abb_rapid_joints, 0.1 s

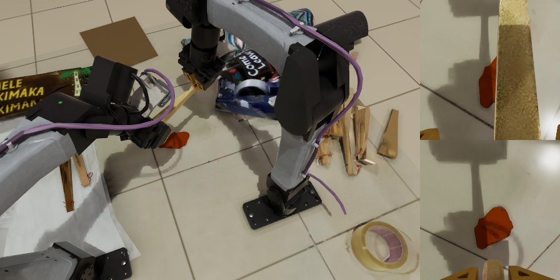R joints 18 98 95 -81 -4 78, 310 -136 189, 9 10 -99, -86 -50 -13, 12. L joints -45 75 63 -41 2 15, 240 2 183, 39 -44 -81, -84 -52 -12, 61. Camera -133 -8 697, 48 -16 -86, -34 -94 -1
T_ROB_R: MoveAbsJ [18.1,97.8,95.0,-80.6,-3.6,78.2], vmax, fine, tool0;
T_ROB_R: g_MoveTo 12.0;
T_ROB_L: MoveAbsJ [-45.0,75.3,62.8,-41.5,2.4,14.8], vmax, fine, tool0;
T_ROB_L: g_MoveTo 61.4;

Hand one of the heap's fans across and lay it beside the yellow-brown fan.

T_ROB_R: g_MoveTo 0.0;
T_ROB_L: MoveAbsJ [-45.3,76.8,64.3,-36.6,4.2,16.2], vmax, fine, tool0;
T_ROB_L: g_MoveTo 62.9;
